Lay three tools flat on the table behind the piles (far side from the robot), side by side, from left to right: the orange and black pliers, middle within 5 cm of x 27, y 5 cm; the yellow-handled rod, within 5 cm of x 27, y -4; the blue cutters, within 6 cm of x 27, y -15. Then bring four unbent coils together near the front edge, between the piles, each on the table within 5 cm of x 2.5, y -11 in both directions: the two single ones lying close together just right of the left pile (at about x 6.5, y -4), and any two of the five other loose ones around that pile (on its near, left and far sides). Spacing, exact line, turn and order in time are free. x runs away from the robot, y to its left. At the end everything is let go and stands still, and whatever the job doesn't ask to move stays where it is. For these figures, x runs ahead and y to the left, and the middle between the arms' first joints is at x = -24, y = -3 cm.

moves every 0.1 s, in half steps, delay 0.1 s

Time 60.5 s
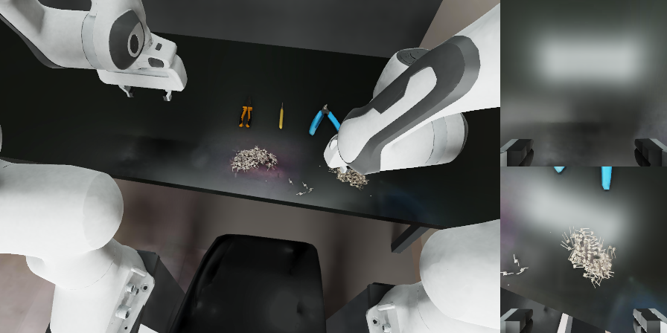C557 R565654351500600500598500522077e576512284 L439647398500600499599500487078e431514316

hold
hold
hold
hold
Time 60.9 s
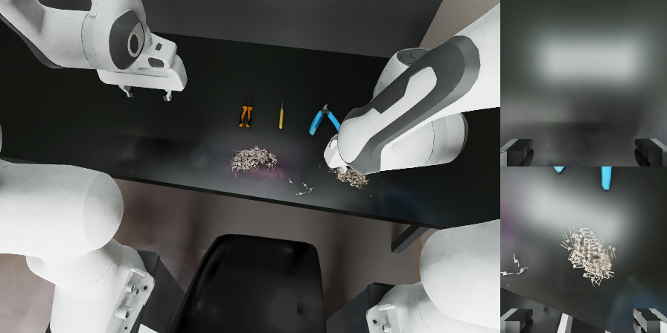C557 R565654351500600500598500522077e576512284 L439647398500600499599500487078e431514316

hold
hold
hold
hold
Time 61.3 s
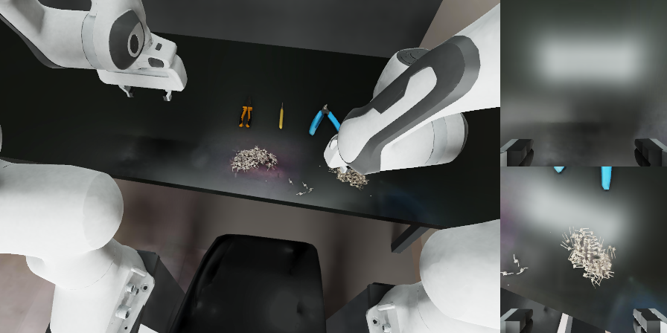C557 R565654351500600500598500522077e576512284 L439647398500600499599500487078e431514316

hold
hold
hold
hold
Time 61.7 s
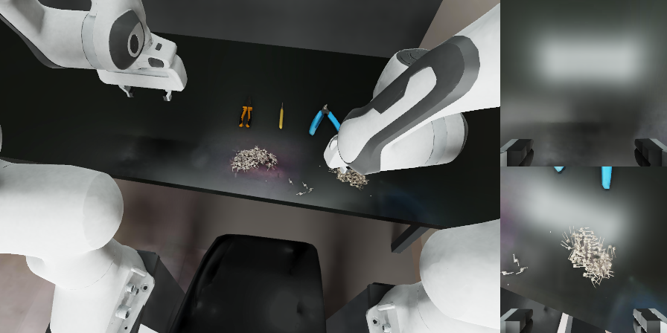C557 R565654351500600500598500522077e576512284 L439647398500600499599500487078e431514316

done
